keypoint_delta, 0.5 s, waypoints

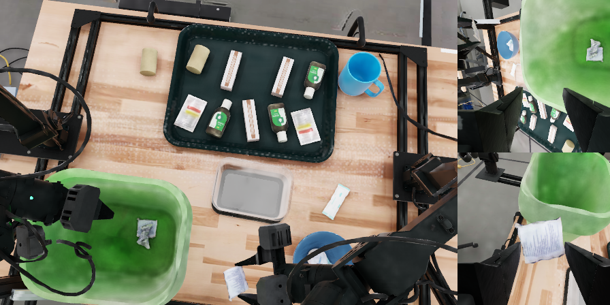R 33 660 -52, -78 62 -1, -9 -11 99, 47. L -203 613 57, 62 77 -11, -76 63 14, 41. Camera 953, 1 97 25, 100 -1 0

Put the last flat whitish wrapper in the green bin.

R334523576456427581477442496 L500500500497502501504497500
